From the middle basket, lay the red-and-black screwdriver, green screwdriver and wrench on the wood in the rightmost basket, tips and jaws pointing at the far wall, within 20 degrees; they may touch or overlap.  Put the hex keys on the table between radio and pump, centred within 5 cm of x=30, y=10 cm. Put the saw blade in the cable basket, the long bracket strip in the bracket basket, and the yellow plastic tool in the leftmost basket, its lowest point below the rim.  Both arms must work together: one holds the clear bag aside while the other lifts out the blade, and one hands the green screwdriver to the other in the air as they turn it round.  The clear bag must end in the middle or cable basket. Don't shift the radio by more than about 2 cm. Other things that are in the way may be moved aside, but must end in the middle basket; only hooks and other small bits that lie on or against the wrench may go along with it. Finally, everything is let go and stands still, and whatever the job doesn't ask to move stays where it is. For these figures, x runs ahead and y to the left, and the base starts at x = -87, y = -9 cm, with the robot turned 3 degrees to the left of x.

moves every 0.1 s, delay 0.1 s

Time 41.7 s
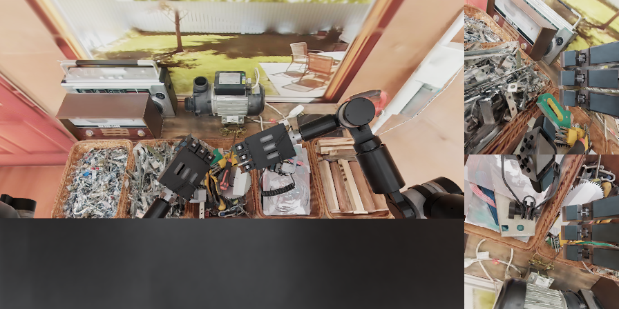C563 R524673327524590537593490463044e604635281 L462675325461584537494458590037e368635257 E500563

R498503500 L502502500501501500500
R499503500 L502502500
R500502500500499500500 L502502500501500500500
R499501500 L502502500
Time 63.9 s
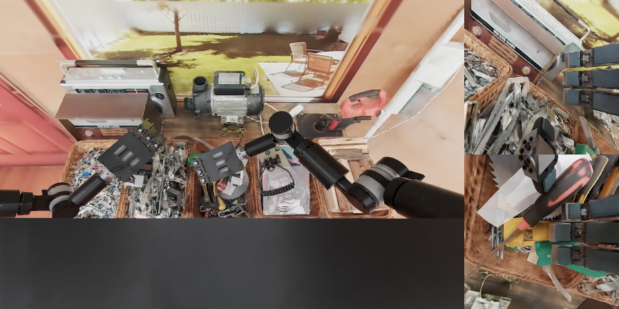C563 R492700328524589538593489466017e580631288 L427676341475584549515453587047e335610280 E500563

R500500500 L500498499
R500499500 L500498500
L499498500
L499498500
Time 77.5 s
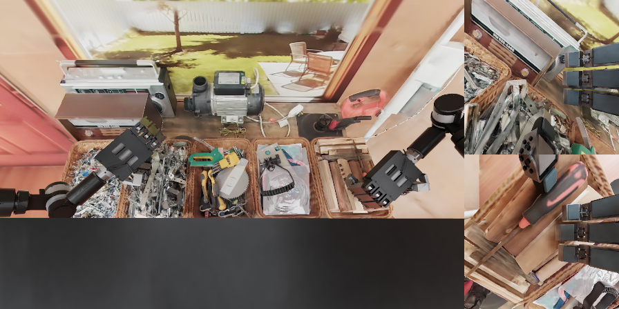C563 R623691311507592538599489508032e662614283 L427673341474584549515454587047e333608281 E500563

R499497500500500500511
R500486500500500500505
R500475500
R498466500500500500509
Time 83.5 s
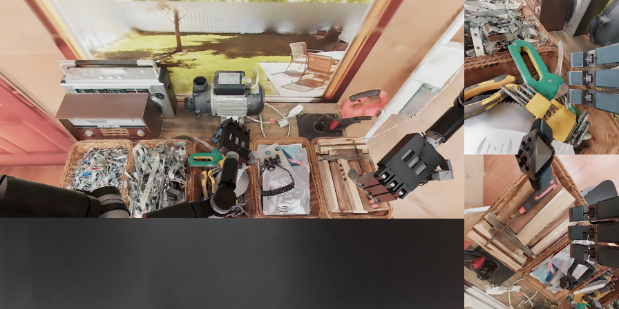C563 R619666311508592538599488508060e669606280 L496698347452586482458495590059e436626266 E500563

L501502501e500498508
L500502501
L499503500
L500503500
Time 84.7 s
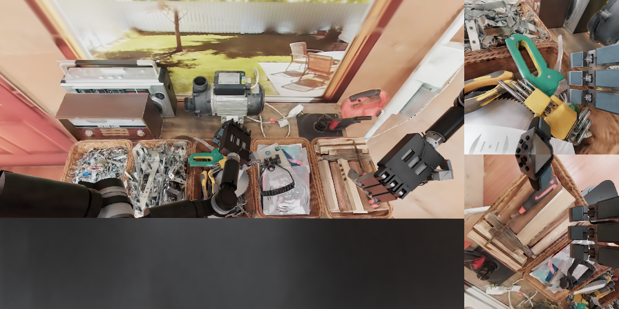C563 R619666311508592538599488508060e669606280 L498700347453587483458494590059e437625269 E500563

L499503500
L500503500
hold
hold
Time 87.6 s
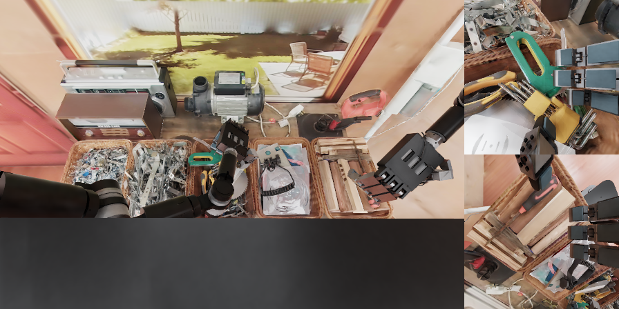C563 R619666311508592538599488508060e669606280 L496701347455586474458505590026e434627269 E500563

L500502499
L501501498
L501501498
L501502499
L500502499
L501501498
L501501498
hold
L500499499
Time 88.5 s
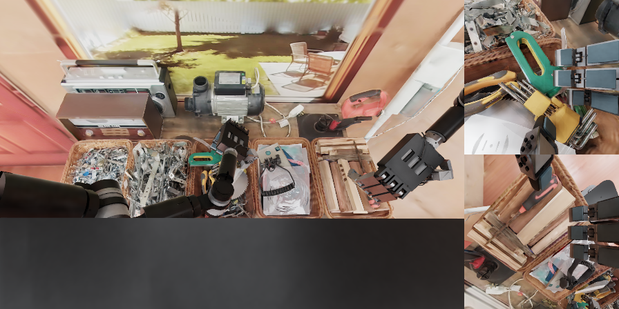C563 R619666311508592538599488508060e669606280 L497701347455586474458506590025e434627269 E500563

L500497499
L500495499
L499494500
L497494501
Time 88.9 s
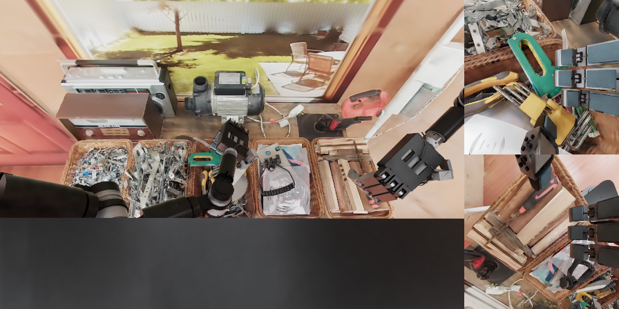C563 R619666311508592538599488508060e669606280 L496700346455585473458506590025e434627268 E500563

L495493502
L495490503
L495489502e491505501
L498494501e493503503
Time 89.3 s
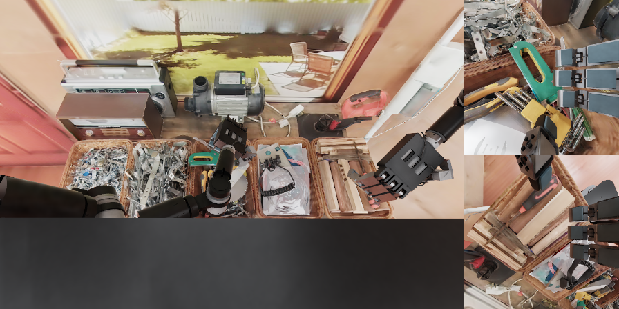C563 R619666311508592538599488508060e669606280 L495696347456585473458507590025e432629266 E500563

L499499500
hold
hold
hold
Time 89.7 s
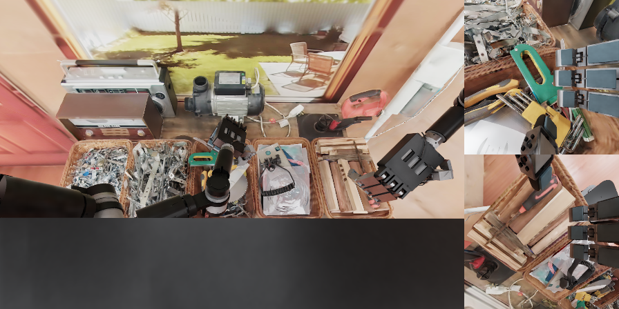C563 R619666311508592538599488508060e669606280 L494695347456586473458507590025e431629267 E500563

hold
L501499497507501501515
L502499493513502503515
L501499493512502504500
L501498495511501503513
L501499495511502503515
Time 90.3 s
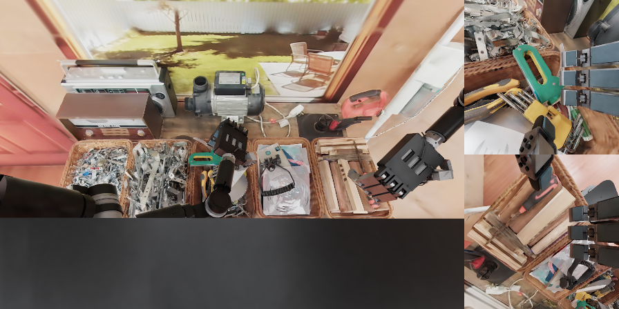C563 R619666311508592538599488508060e669606280 L494695345453587486459492591044e430630266 E500563

L501499495511502503500
L501499497508501502500
L501500498505501502509
L501502498504501501508
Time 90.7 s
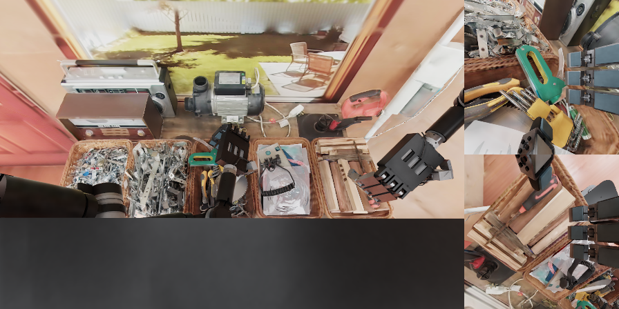C563 R619666311508592538599488508060e669606280 L495695343450587499461479590057e432629266 E500563

L501502498504500501500
L501502499504500501500
L501501499504501500500
hold
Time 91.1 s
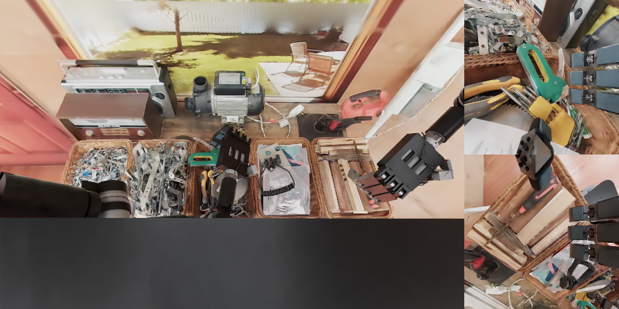C563 R619666311508592538599488508060e669606280 L495697342449586504462474589061e435627267 E500563

L500501500
L500502500
L500502500
L500502500
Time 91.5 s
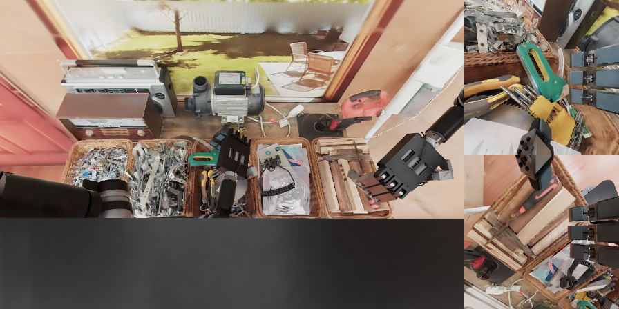C563 R619666311508592538599488508060e669606280 L495697341449586505463472589061e435626267 E500563

L500502500
L500502501
L500502501
L500502500
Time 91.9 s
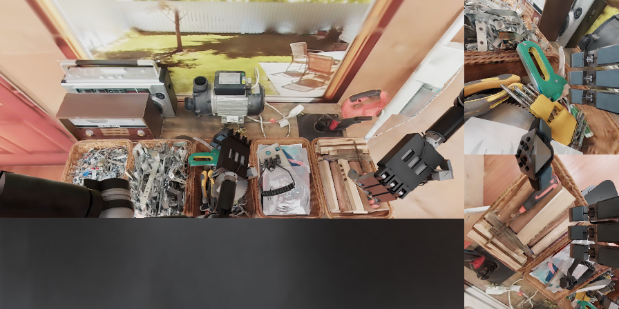C563 R619666311508592538599488508060e669606280 L495698341449586506463472589061e437625268 E500563

L500502500
L500502500
L500502500
L501502500
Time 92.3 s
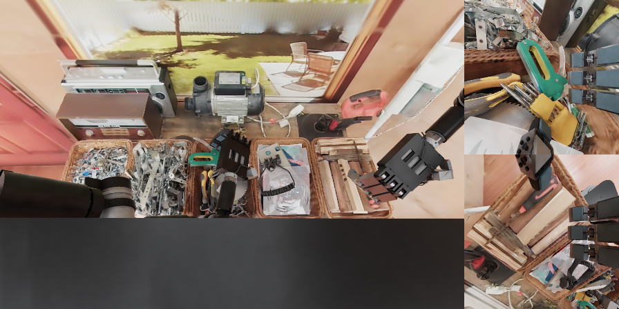C563 R619666311508592538599488508060e669606280 L495699341449586506463472588061e438624268 E500563

L500501501
hold
hold
hold
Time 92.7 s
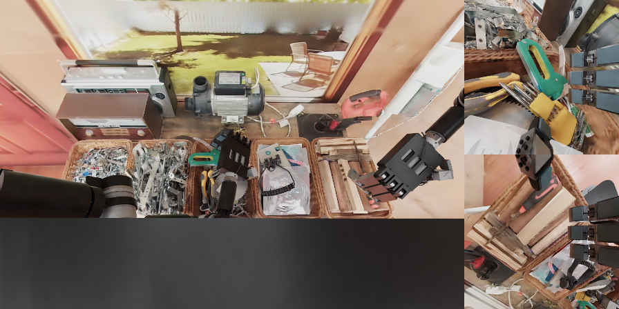C563 R619666311508592538599488508060e669606280 L495699342449586506463472588061e438624268 E500563

hold
L499501499497501500500
L498501499494503498500
L499501498493504496500
L497503498494504498506
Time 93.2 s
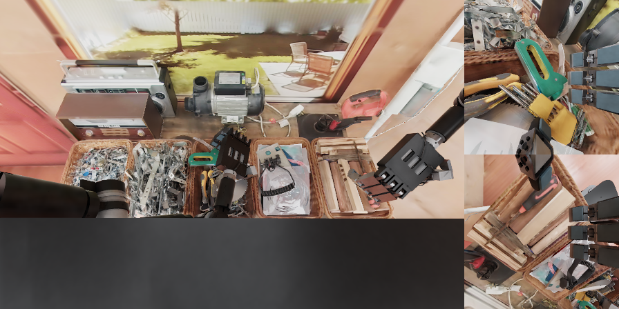C563 R619666311508592538599488508060e669606280 L495699342451587503465477591061e432628267 E500563

L497503498494504498506
L498502498493504497500
L498502499496502499500
hold
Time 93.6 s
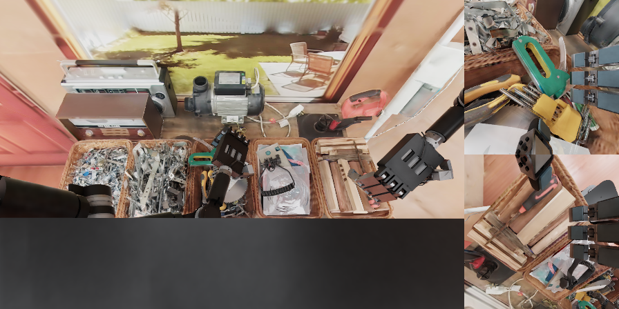C563 R619666311508592538599488508060e669606280 L495699341453589498470486594067e423633266 E500563

hold
hold
L500501500
L500502500
hold
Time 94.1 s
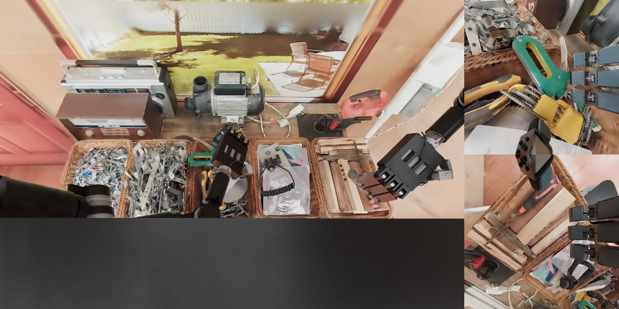C563 R619666311508592538599488508060e669606280 L494700341453588497470487594067e422633266 E500563

L500501500
L501502500
L500502500
L500502500
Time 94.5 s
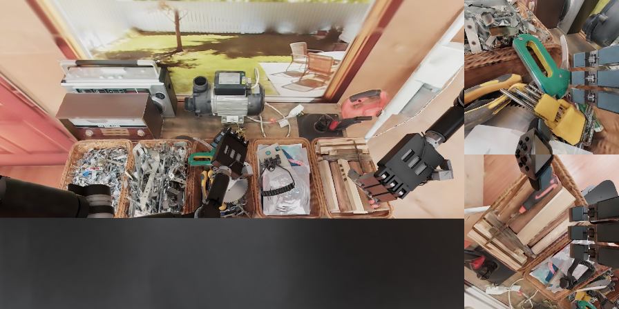C563 R619666311508592538599488508060e669606280 L494701341453588497470487594067e423633266 E500563

L500502500
L500500500
hold
hold
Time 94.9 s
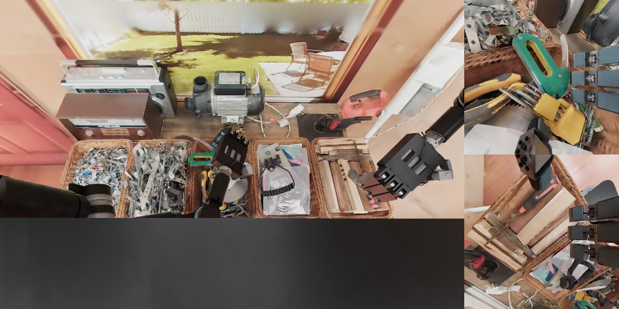C563 R619666311508592538599488508060e669606280 L494701341453588497470487594067e423633266 E500563

hold
L499500500
L498500500
L498500500
L498500500
L498501500
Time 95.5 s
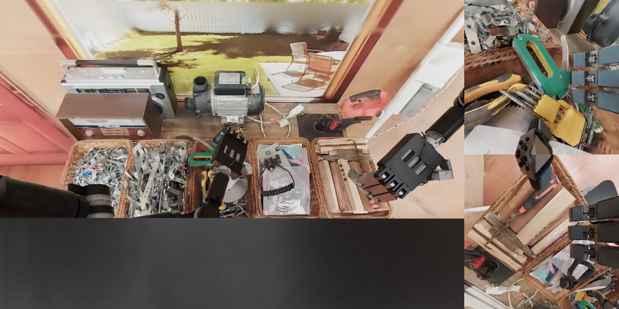C563 R619666311508592538599488508060e669606280 L494701341453588497469487594067e422633266 E500563

L497501500
L497501500
L497501500
L498501500
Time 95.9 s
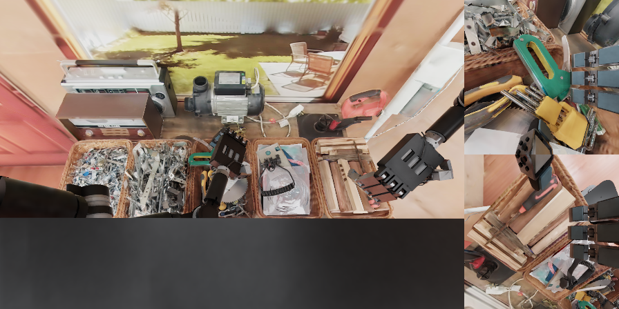C563 R619666311508592538599488508060e669606280 L493701341454588497469487594067e421634266 E500563

L499502500
L500502500
L500502500
L500503500
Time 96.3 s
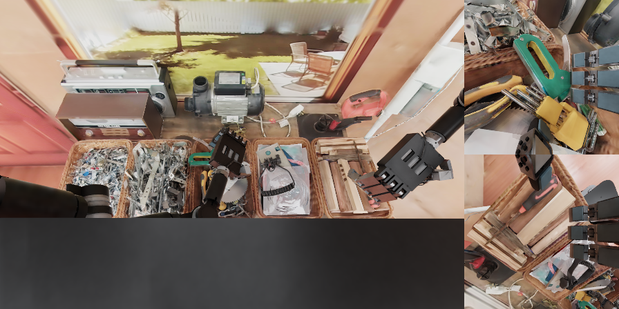C563 R619666311508592538599488508060e669606280 L493702341454589497469487594067e421634266 E500563

L500503500
L500500500
L500500500
hold
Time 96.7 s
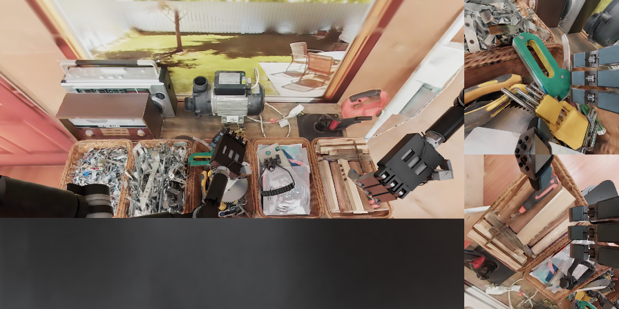C563 R619666311508592538599488508060e669606280 L493702341454589497469487594067e422633267 E500563

L500500500
L500498500
hold
hold
hold
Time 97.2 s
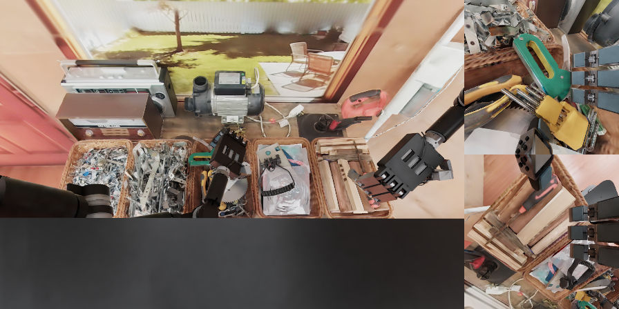C563 R619666311508592538599488508060e669606280 L493702341453588497470487594067e421633267 E500563

hold
L499501499500500500493
L499502499500500500493
L500502500500500500495
L500501501500500500493
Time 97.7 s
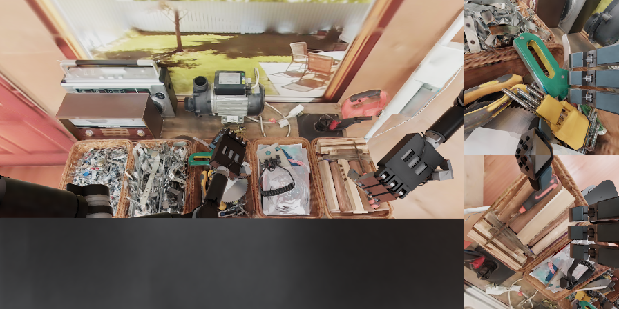C563 R619666311508592538599488508060e669606280 L493702341454589497469487594056e421634266 E500563

L499501500500500500494
L499501500500500500491
L499501499500500500494
L500502498500500500492
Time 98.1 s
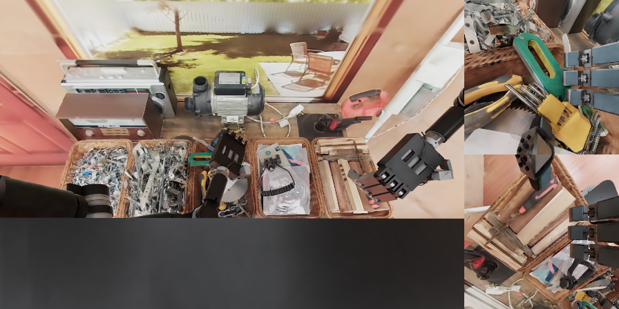C563 R619666311508592538599488508060e669606280 L492702341453588497469487594041e421633267 E500563

hold
hold
hold
hold
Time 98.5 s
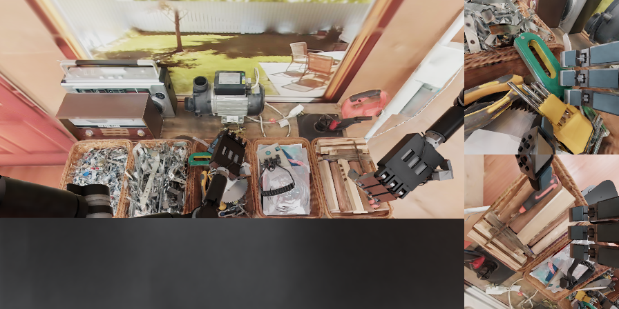C563 R619666311508592538599488508060e669606280 L492703341453588498469486594037e421633267 E500563

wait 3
L500501499500500500493
L500501498500500500493
L500501498500500499494
L500501498500500499492
L501499498
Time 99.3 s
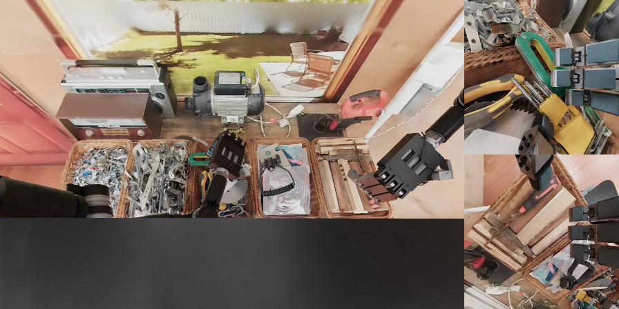C563 R619666311508592538599488508060e669606280 L492703340453588498469486594022e421634266 E500563

hold
L500497500
L499494501
L498493502
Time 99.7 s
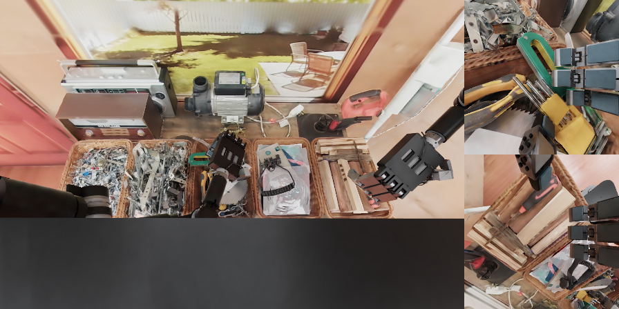C563 R619666311508592538599488508060e669606280 L492702340454589497469487594022e420634266 E500563

L496493502
L497491501
L498489501
L499493501
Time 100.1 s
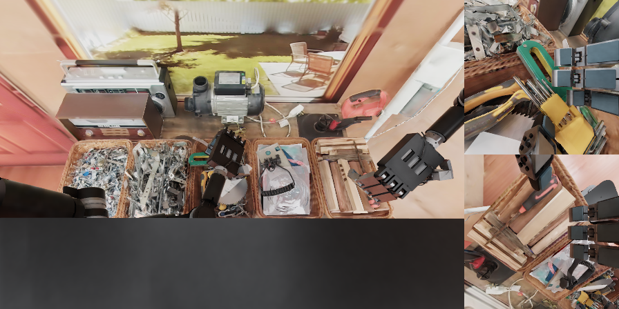C563 R619666311508592538599488508060e669606280 L491699340454589497470487594022e418635265 E500563

hold
hold
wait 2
L499497505
L498493509
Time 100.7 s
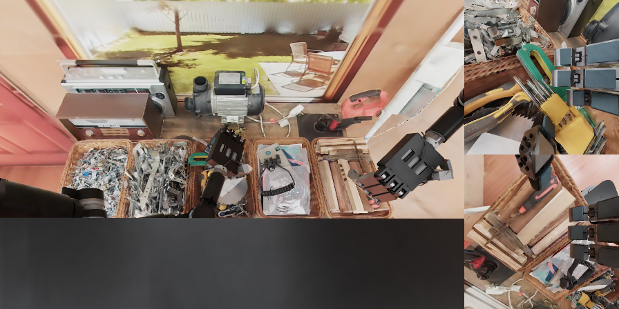C563 R619666311508592538599488508060e669606280 L491697341454589497470487594022e417635265 E500563

L498491511500500500496
L498491510
L495488510
L492484510
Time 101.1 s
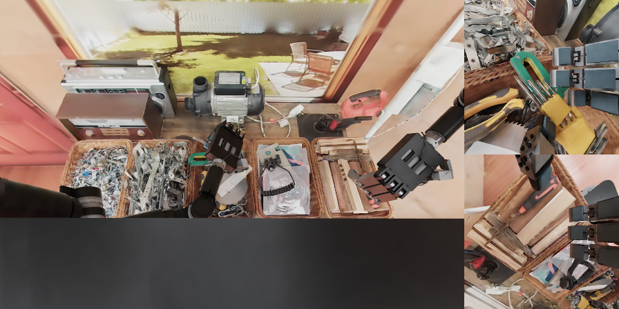C563 R619666311508592538599488508060e669606280 L490694345454589497470487594017e416636266 E500563

L489481509
L487479509
L485481509
L484482509
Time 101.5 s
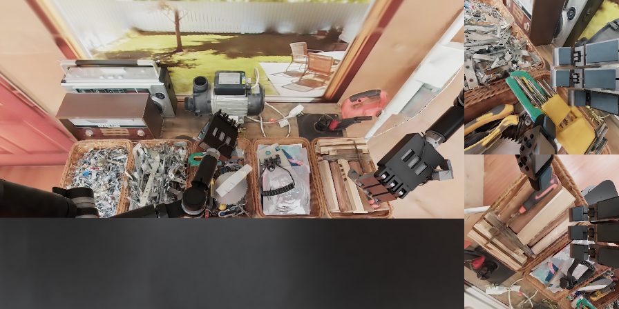C563 R619666311508592538599488508060e669606280 L485685349453588498470487594017e411637266 E500563

L486489508499499500500
L489495506498498500500
L489496506498498499500
L489496507498497499500
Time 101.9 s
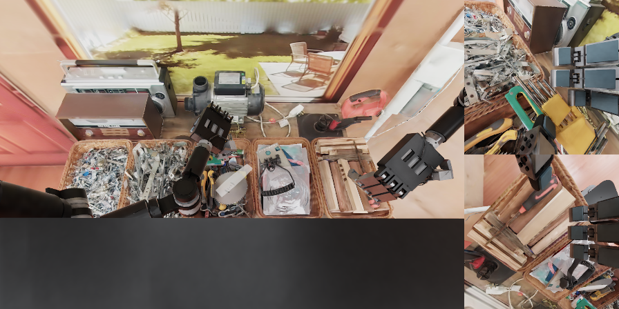C563 R619666311508592538599488508060e669606280 L479680353454588495468488594017e408638266 E500563

L489496507499497500500
L493496504
L491498505498498500500
L489500507498497499500
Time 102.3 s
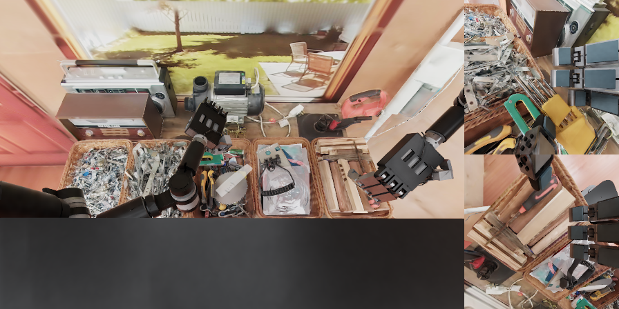C563 R619666311508592538599488508060e669606280 L475678355454588492465490593017e407638266 E500563

L489500507498497499500
L488500507498498500500
L488500507498498500500
L487500508498497500500
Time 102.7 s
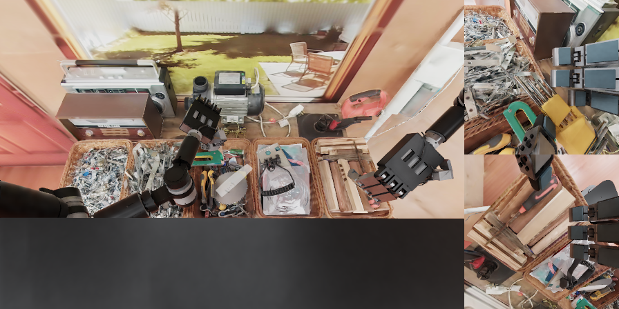C563 R619666311508592538599488508060e669606280 L470679358455588488462493592017e406638267 E500563

L491500506498497499500
L491500506498497499500
L489501507498497500500
L488501507498497500500
